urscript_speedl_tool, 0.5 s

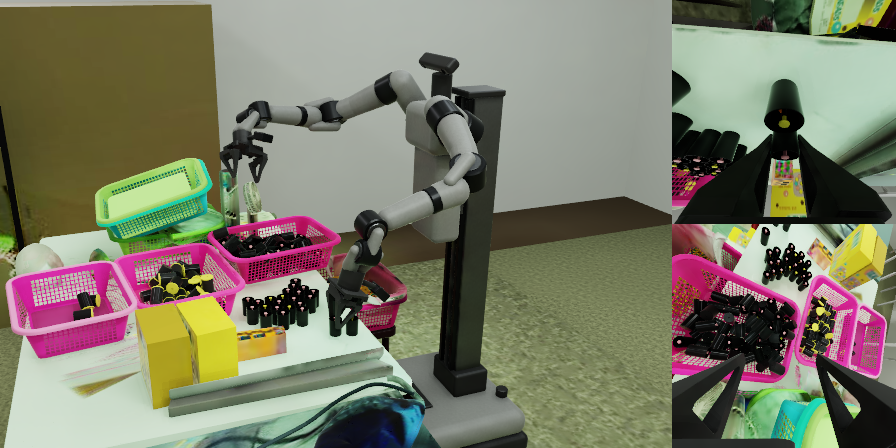R -260 533 1858, 11 81 -58, -67 -37 -64, 83. L 2 765 1420, -30 94 -14, 42 0 -91, 29. Camera 807, 0 34 94, 100 0 0

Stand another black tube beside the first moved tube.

speedl(in_tool([0.000, 0.000, 0.000, 0.00, 0.00, 0.00]), a=5) # right
rq_move(18) # right
speedl(in_tool([0.005, 0.000, 0.016, 0.00, 0.01, 0.00]), a=5) # left
rq_move(91) # left
